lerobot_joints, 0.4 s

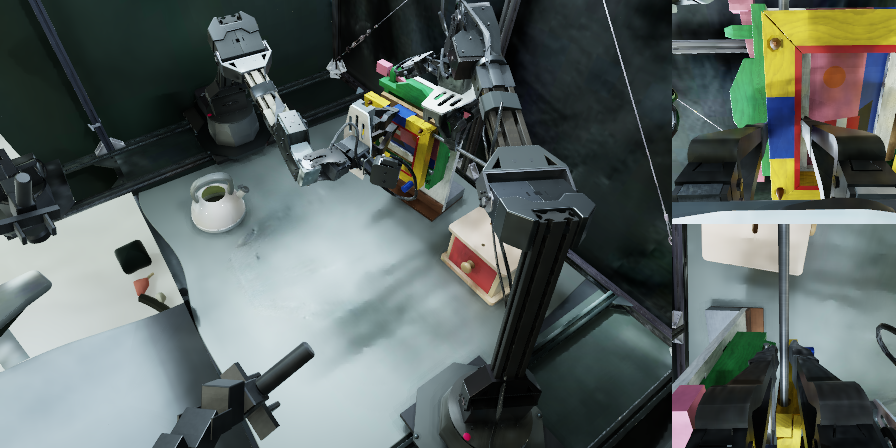R joints -30 14 -29 -2 106 -40, 210 -117 281, 2 -5 -100, -98 -19 -1, 7. L joints -5 34 -18 84 103 -17, 170 6 277, 99 15 -3, -3 0 -100, 25. Camera -311 -529 794, 35 55 -76, 84 -55 -1
{"right_j1.pos": -29.6, "right_j2.pos": 13.7, "right_j3.pos": -28.7, "right_j4.pos": -2.2, "right_j5.pos": 105.9, "right_j6.pos": -40.1, "right_grip.pos": 11, "left_j1.pos": -4.5, "left_j2.pos": 34.4, "left_j3.pos": -18.2, "left_j4.pos": 83.9, "left_j5.pos": 102.8, "left_j6.pos": -16.5, "left_grip.pos": 41}

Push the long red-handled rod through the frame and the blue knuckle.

{"right_j1.pos": -29.4, "right_j2.pos": 13.6, "right_j3.pos": -28.4, "right_j4.pos": -2.2, "right_j5.pos": 105.6, "right_j6.pos": -39.9, "right_grip.pos": 52, "left_j1.pos": -4.5, "left_j2.pos": 34.4, "left_j3.pos": -18.2, "left_j4.pos": 83.9, "left_j5.pos": 102.8, "left_j6.pos": -16.5, "left_grip.pos": 0}
